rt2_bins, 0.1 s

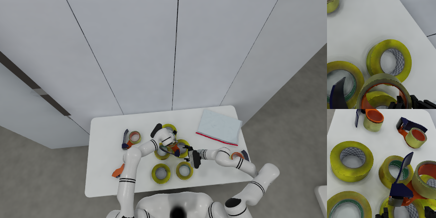R 334 -100 164, 28 49 -83, 95 1 32, 61. L 460 -31 158, 32 -18 -93, 70 -61 36, 12. Camera 59 47 1397, 45 -2 -90, -8 -100 -2

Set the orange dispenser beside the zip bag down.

0 130 134 121 130 128 128 0 128 128 128 128 128 128 255
